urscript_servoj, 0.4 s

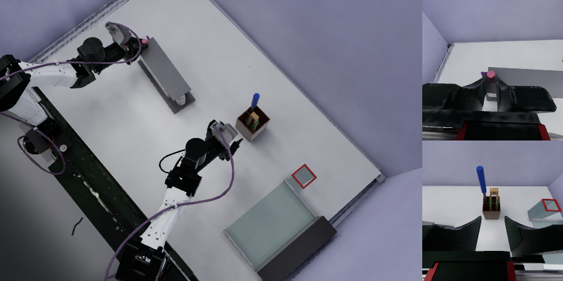R joints 25 87 56 17 24 6, 446 -167 205, 97 2 -23, 2 -100 0, 55. L joints -2 89 34 46 1 -1, 440 280 142, 99 -7 -14, -7 -100 2, 19. Camera 199 -348 1356, 15 18 -97, 75 -66 0
servoj([0.4305, 1.5232, 0.9710, 0.2937, 0.4124, 0.1016]) # right
rq_move(92) # right
servoj([-0.0399, 1.5483, 0.5959, 0.8054, 0.0188, -0.0100]) # left
rq_move(200) # left

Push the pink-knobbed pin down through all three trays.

rq_move(91) # right
servoj([-0.0429, 1.5461, 0.6031, 0.7748, 0.0070, -0.0097]) # left
rq_move(122) # left
